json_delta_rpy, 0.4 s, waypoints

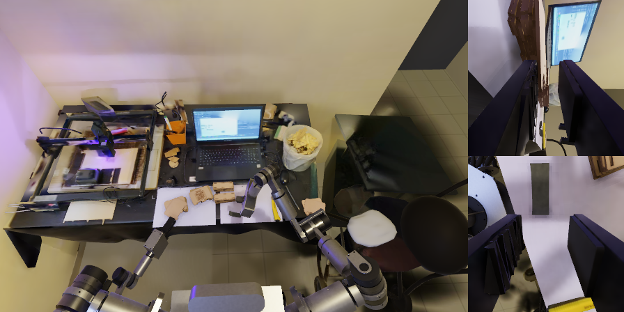R 414 -89 82, 4 16 -99, 97 -25 0, 37. L 385 254 33, 88 -47 -4, 3 -3 100, 17. Camera -90 -8 1263, 56 -3 -83, -5 -100 1

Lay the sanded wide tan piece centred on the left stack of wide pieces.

{"left": {"position": {"x": -15.0, "y": 6.3, "z": 30.1}, "rotation": {"roll": -0.2, "pitch": 0.2, "yaw": -5.6}, "grip": 0.22}}
